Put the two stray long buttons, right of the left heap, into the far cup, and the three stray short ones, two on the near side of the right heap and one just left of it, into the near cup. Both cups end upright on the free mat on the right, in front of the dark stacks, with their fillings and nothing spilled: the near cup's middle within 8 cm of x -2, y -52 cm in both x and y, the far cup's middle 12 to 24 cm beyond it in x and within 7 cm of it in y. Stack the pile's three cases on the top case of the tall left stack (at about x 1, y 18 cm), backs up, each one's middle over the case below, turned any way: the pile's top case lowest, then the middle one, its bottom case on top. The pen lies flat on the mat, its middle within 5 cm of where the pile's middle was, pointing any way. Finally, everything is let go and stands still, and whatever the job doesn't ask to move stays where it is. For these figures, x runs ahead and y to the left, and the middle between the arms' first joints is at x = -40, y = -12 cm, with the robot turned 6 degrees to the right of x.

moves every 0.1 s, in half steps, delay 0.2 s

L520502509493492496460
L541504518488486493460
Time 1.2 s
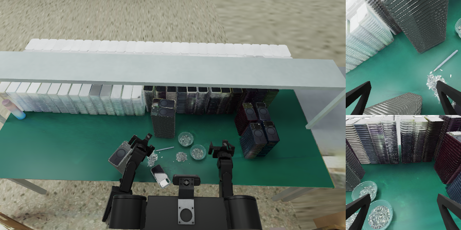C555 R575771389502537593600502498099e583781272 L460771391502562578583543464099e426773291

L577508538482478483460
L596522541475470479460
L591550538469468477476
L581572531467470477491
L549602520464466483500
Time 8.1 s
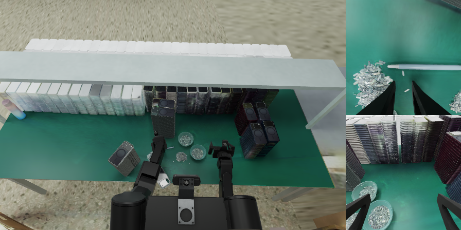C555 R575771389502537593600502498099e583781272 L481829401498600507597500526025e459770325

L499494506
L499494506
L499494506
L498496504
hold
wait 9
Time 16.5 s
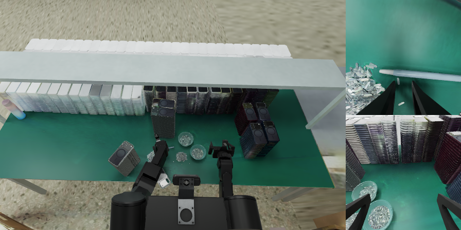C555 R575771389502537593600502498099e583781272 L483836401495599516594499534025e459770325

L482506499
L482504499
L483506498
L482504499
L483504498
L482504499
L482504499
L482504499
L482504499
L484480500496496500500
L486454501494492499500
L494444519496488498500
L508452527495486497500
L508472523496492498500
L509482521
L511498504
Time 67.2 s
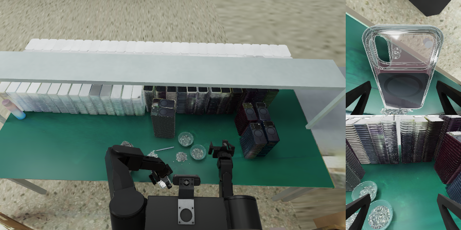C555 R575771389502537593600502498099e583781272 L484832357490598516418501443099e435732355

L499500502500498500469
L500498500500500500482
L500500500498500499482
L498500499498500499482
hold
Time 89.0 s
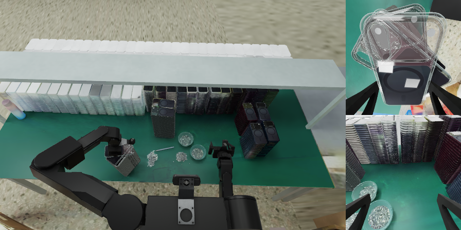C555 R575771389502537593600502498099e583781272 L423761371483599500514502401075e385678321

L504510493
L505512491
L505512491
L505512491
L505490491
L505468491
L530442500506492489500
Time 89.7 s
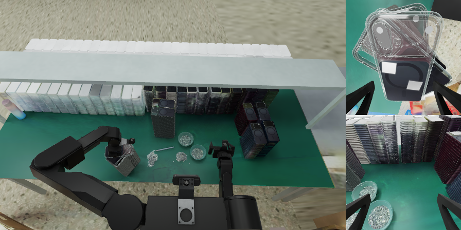C555 R575771389502537593600502498099e583781272 L422761371482598500515503401088e385678321

L550424509519482483500
L592448511526476478500
L628474513528474474500
L650494504525480475500
L661502501523484474500
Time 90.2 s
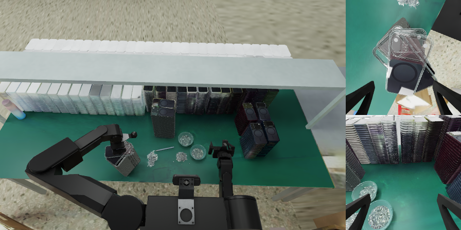C555 R575771389502537593600502498099e583781272 L429751372489599506532509406088e384676317

L666504497523486474500
L658504498525484475500
L661504497523484474500
L663504493522484473500
L663504493523484474500e612584616
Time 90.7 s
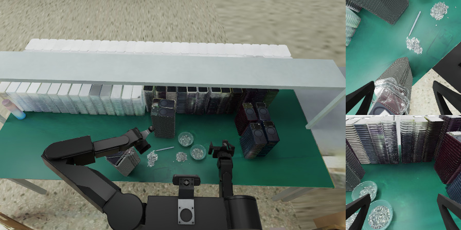C555 R575771389502537593600502498099e583781272 L463750378506594534565522427088e394681333

L664504491523484474500e635592612
L656524485519480469500
L644532490522480471500
L609566489521478475500
L578596490520474477500
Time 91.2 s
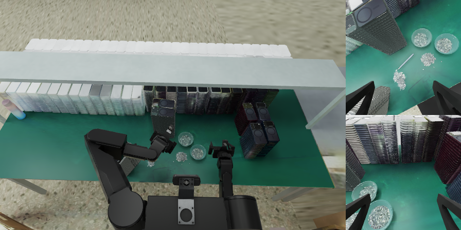C555 R575771389502537593600502498099e583781272 L494750382513580558584522451088e418697357

L538626489516470479500e550706450
L517654486511466479500
L502640492511466479500
L506612494510472482500
L510570499507480483500e510626380
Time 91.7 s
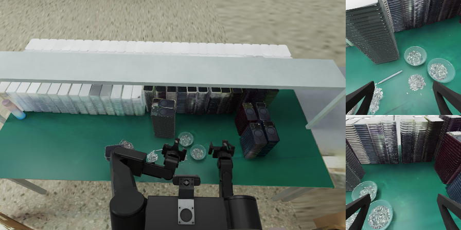C555 R575771389502537593600502498099e583781272 L508773381512558580597509479088e438738352

L509554496500484487500e513594398
L505526498499488490500
L510510499496496495500
L513496500
L514494503
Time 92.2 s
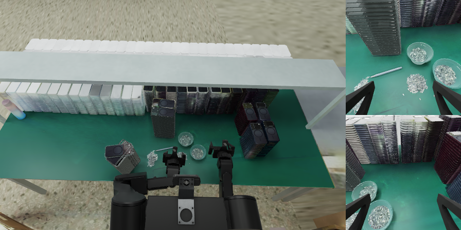C555 R575771389502537593600502498099e583781272 L508788380506553585600502492088e438763329

L514494503
L514494503
L512494502
L512494502
L512494502
L511496501
L511496501
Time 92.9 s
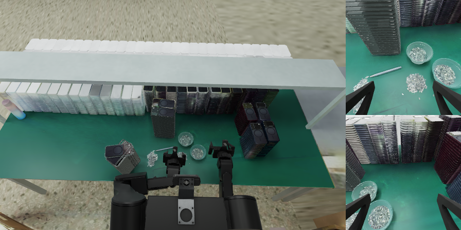C555 R575771389502537593600502498099e583781272 L508788380506553584600502491088e438763329

L511496501
L511496501
L511496501
L511496501
L511496501
L511496501
L511496501
L509496500
L502498501
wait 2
L501500503e500500500
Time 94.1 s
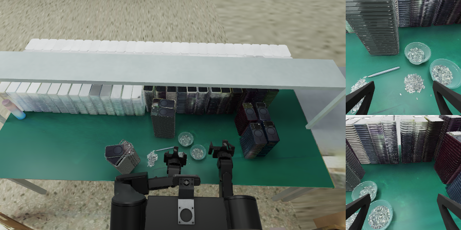C555 R575771389502537593600502498099e583781272 L509788380507553584600500491088e439763329

L503498506500502500500e500500500
L509498512501504503500e502500501
L512498520501506503500e504500500
L515496526500508504500e504500500
L515496531499508506500e504500502
L517496536501510507500e505500503
L516498541501512507500e505500503
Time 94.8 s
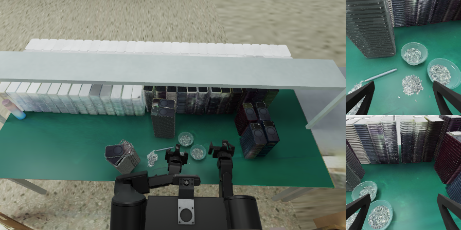C555 R575771389502537593600502498099e583781272 L513788384511555583599503485088e439763329

L512496545500512509500e503498504
L510500549498514512500e504498505
L509500550497514514500e507500504
L505504550496514516500e509500505
L500508550494514515500e507500504
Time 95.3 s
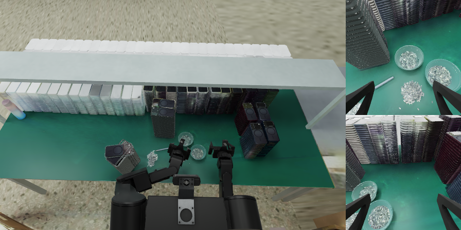C555 R575771389502537593600502498099e583781272 L518789393518559579595511470088e440763329

L495512547492514519500e507500504
L490514547489514519500e510500503
L488518543488516518500e510502503
L478520540488516518500e508502502
L472526535484516521500e508502502
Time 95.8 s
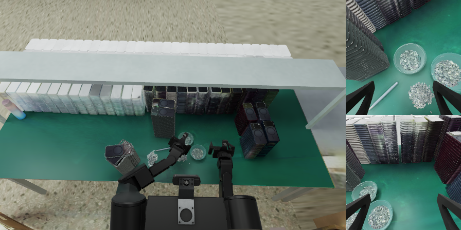C555 R575771389502537593600502498099e583781272 L519792401521568571587520454088e442764330

L468530530484516521500e510502503
L469530524482516520500e512502502
L464532517481516519500e511502501
L462532511479516518500e511502501
L459532505479516518500e511502501
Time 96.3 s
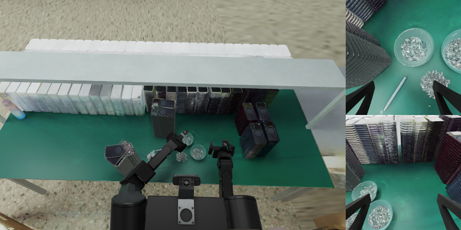C555 R575771389502537593600502498099e583781272 L514800407520581555572527435088e444764330

L461532501478516515500e511502501
L462532495479518514500e512502500
L462530491479518514500e512502500
L463528484480518512500e512504500
L466526484481516510500e512502500
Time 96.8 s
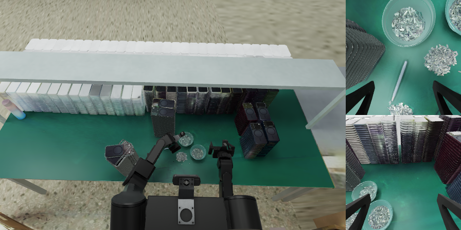C555 R575771389502537593600502498099e583781272 L504809405515593532552520417088e447765329

L468524483482516508500e511502501
L473522483483516507500e511502501
L476518482484516505500e511502501
L480514482486514504500e511502501
L481512485489512503500e508500502
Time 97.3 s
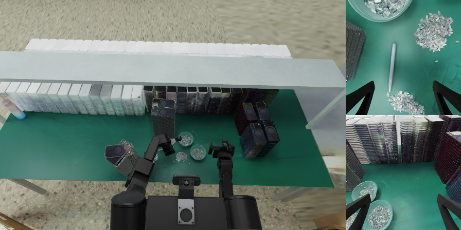C555 R575771389502537593600502498099e583781272 L497815399512598515536510407088e449766329

L484510487491512504500e506500501
L487508491494508503500e506500501
L493504496495506502500e505500503
L496500498e505500503
Le504498502
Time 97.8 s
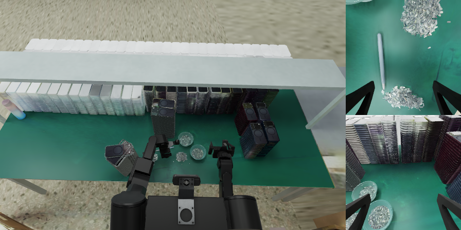C555 R575771389502537593600502498099e583781272 L492819394510599503524501403088e450767328

L501496503
L503498504
L503498504
L501496503
L501498503
L503496504
L501498503
L503496504
L501498503
L503498504
L501498503
L501496503
L501498503
L500512516502500501460
L498526529502500501460
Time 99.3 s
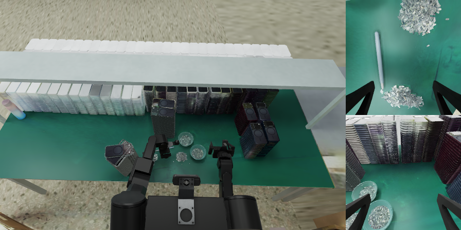C555 R575771389502537593600502498099e583781272 L492819394510599502524499403088e451766329

L491538538498502504460
L483548539499502506474
L475556537496500507490
L473558533496500507500
L472548521495500509500
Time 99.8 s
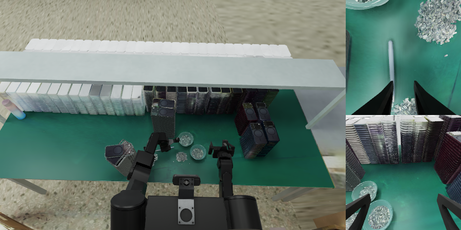C555 R575771389502537593600502498099e583781272 L494825402513599505524501403031e451761337

L486534508493502508500
L496528498494502506500
L496522495496502507500
L492518498
L492518498
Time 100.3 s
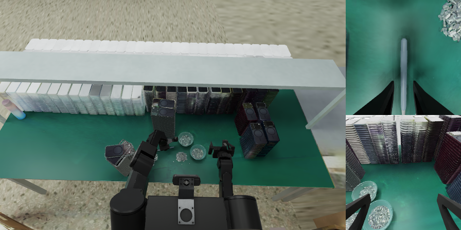C555 R575771389502537593600502498099e583781272 L491834408512599503524500403028e456748349

L494508499
L493506496
L495506497
L496504498
L494506494
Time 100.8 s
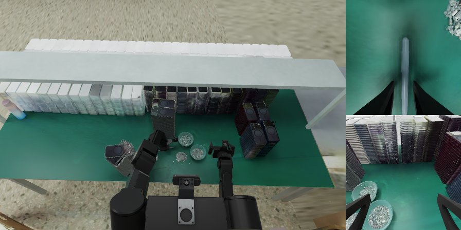C555 R575771389502537593600502498099e583781272 L491836408511599503524500403028e458746352

L496506495
L496504498
L496504495
L496506495
L496504498
L496502498
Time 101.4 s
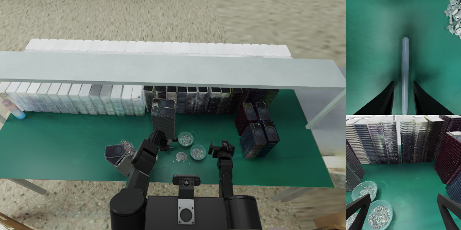C555 R575771389502537593600502498099e583781272 L491836408511599502524500403028e458746352

L496506495
L496504500
L496502498
L494506494
L496504498
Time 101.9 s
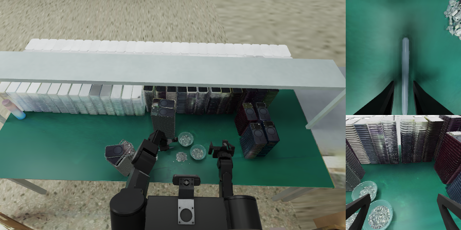C555 R575771389502537593600502498099e583781272 L491836408511599502524500403028e458746352

L496502500
L496506495
L496506495
L497504496501502503472
L496504498501502503472
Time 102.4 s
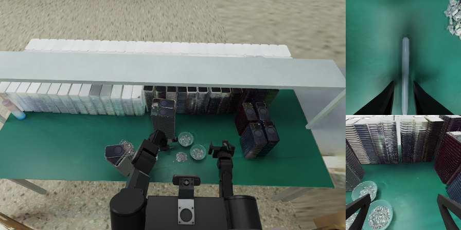C555 R575771389502537593600502498099e583781272 L491836408511599502524500403028e458746352

L497502501502502501485
L496502500502502501494
L496504498501502503494
L496502500501502503494
L494504499
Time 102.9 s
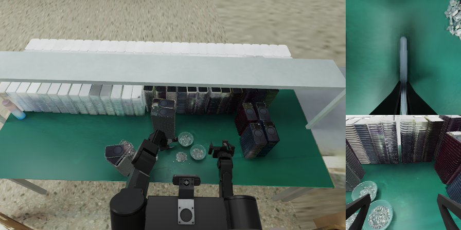C555 R575771389502537593600502498099e583781272 L491836408511599503524500403008e458746352

L495504497
L492486489498500504494
L494466485499498502494
L492450464507482495494
L468450433507468499494
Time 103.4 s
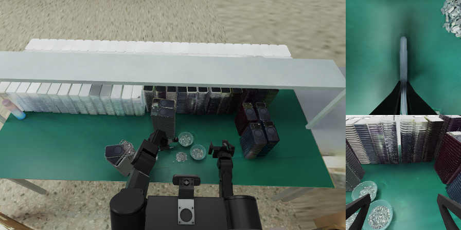C555 R575771389502537593600502498099e583781272 L490835407507600500524499403008e458746351

L462464398507462499494
L466468379508458498494
L465480372508456498494
L470496367507456499494
L485512389505466498494
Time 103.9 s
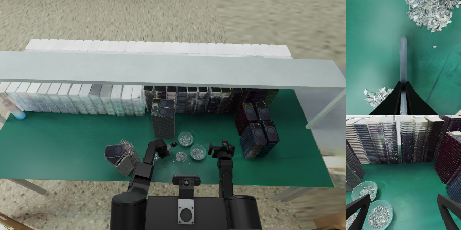C555 R575771389502537593600502498099e583781272 L489827391508600502543498410008e451771322

L501514423505476498494
L501508457505484498494
L496504473504490500494
L495504484
L500504487e491500488
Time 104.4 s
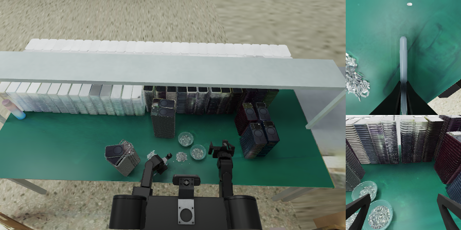C555 R575771389502537593600502498099e583781272 L484831367508599507567500426008e453781291

L501500494e491500495
L498500495
L496500495
L496500495
L496500495
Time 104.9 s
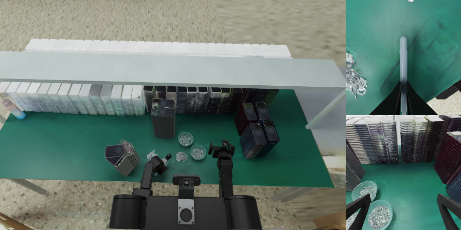C555 R575771389502537593600502498099e583781272 L484831366508599507570499428008e453782289

L496500495
L494500494
L492502493
L491504495
L493504496
L492502498
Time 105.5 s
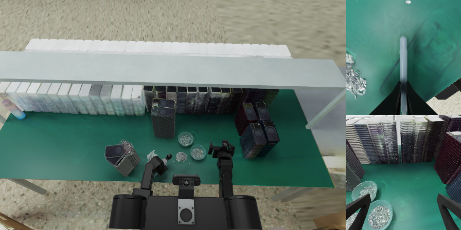C555 R575771389502537593600502498099e583781272 L485831365508599507569500428008e453782289

L492514498
L492524498
L489532494
L488534493
L488524493
L489512496
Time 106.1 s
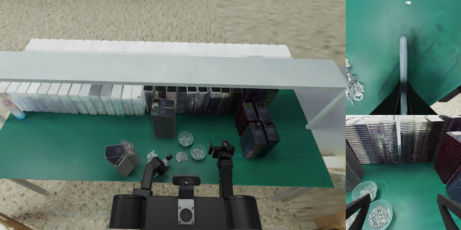C555 R575771389502537593600502498099e583781272 L485834366509599509569500428008e452782289

L489506499
L489506499
L489506499
L489506499
L489506499
L493504501
hold
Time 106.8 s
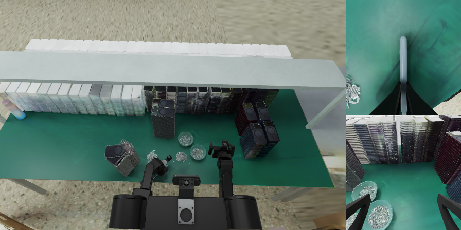C555 R575771389502537593600502498099e583781272 L485836365508599508569500428008e452781289

hold
hold
R480500496496498500460 L498502499500500500522
R458500493492496498460 L498502499500500500522
R420496488488494498460 L498480499500500500518
R390490484486490501461 L497458501
